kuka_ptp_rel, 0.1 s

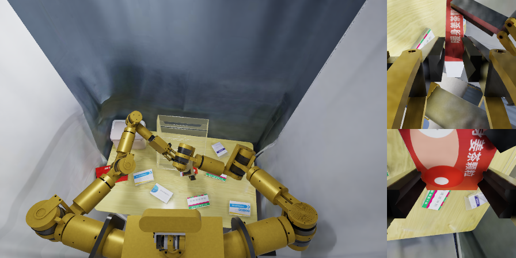R joints -27 106 33 -66 23 117 -29, 384 -64 194, 32 -17 -93, 94 19 29, 60. L joints 11 108 -140 -30 -5 112 -3, 397 2 226, -43 -73 -53, -16 -51 84, 19. Camera -111 -49 1466, 52 -1 -86, 1 -100 2

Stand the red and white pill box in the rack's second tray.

R: PTP_REL {A1 -0.06, A2 -0.07, A3 -0.02, A4 -0.15, A5 0.01, A6 0.10, A7 0.14}
R: GRIP(53.9)
L: PTP_REL {A1 0.00, A2 -0.01, A3 0.02, A4 -0.06, A5 0.01, A6 0.06, A7 -0.05}
L: GRIP(12.9)
